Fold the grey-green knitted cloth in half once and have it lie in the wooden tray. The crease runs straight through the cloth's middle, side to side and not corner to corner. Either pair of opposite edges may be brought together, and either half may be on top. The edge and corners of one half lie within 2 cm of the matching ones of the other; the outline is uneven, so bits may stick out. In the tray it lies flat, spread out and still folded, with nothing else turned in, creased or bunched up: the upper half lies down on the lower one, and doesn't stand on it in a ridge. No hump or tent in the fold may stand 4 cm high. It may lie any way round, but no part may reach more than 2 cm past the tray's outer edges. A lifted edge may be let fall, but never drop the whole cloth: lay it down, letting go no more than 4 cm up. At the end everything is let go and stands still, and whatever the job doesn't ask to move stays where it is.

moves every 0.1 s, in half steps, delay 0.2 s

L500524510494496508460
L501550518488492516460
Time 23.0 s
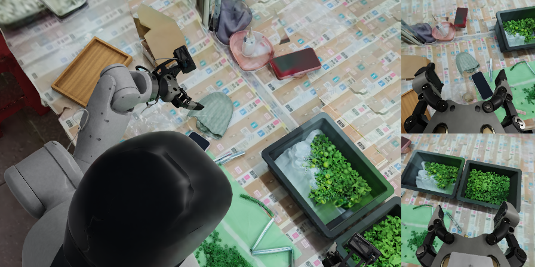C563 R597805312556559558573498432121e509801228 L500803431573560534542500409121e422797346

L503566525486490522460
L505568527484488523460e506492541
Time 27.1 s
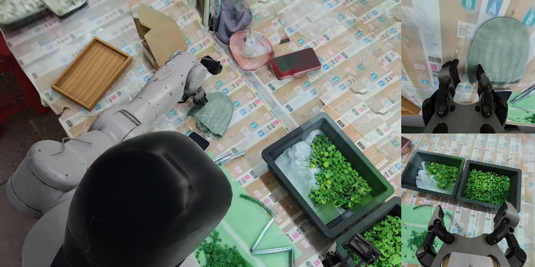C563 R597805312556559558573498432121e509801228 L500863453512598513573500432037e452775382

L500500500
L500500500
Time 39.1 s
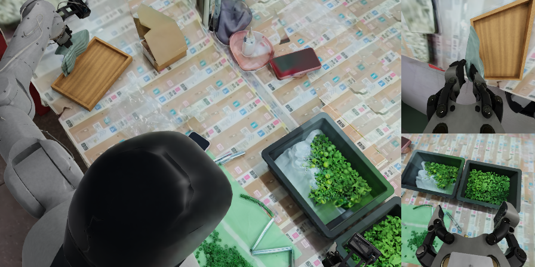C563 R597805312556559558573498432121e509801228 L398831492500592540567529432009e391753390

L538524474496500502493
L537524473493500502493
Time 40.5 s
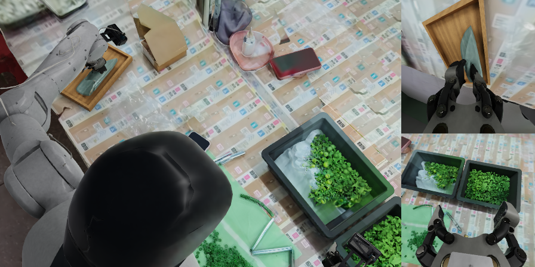C563 R597805312556559558573498432121e509801228 L421847476492596527565526428009e398763389

L460502525
L463508524
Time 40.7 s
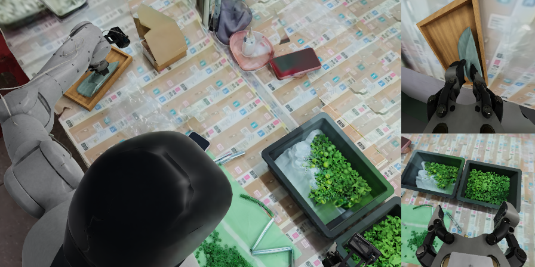C563 R597805312556559558573498432121e509801228 L420848476492596526564525428009e399763389

L478508516
L487514510
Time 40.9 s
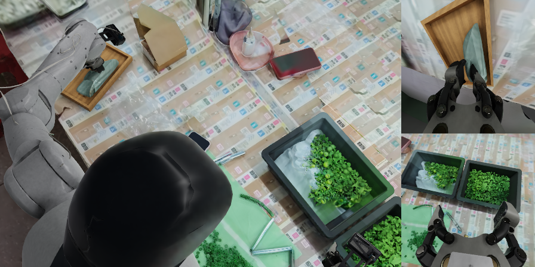C563 R597805312556559558573498432121e509801228 L415848479491596527564526428009e400763390

L491520508
L488522506
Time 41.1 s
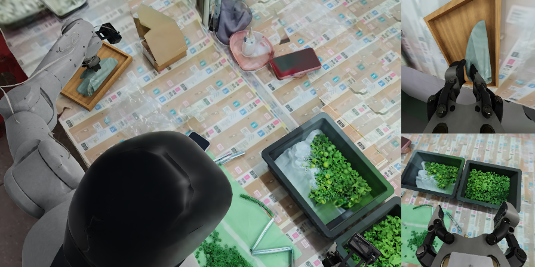C563 R597805312556559558573498432121e509801228 L414849481492596527565526428009e402763391

L492516504
L496514502
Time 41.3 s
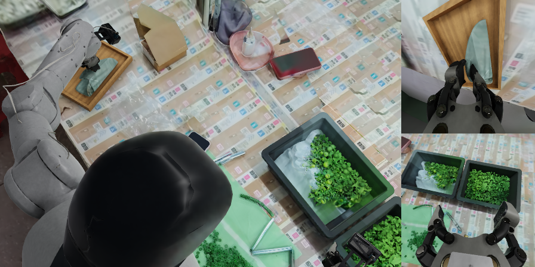C563 R597805312556559558573498432121e509801228 L412851481491596527565526428009e404763392

L499514502
L499516502
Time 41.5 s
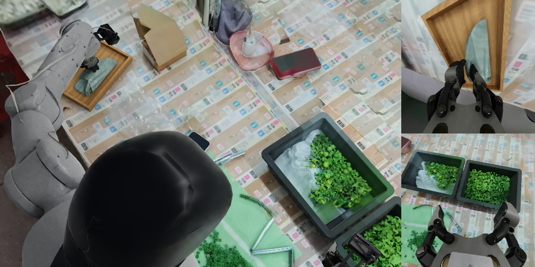C563 R597805312556559558573498432121e509801228 L411852482491596527565526428009e405763392

L497514500
L497512500
